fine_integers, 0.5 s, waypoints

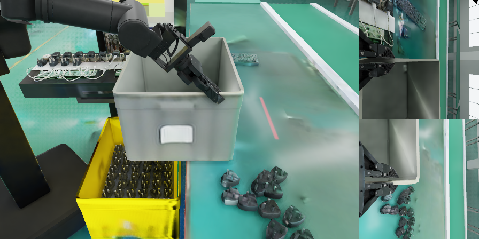R 301 -837 275, 50 -51 -70, -72 -70 0, 12. L 473 -294 285, 59 -62 -52, -72 -69 0, 13. Camera -255 -1231 687, 56 58 -59, 72 -70 0
30097,-83657,27480,24446,-10324,10184,1235,47275,-29411,28464,22474,-9627,12673,1281

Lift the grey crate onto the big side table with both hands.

30166,-83564,26841,24470,-10370,10213,0,47629,-29510,28493,22432,-9591,12815,0
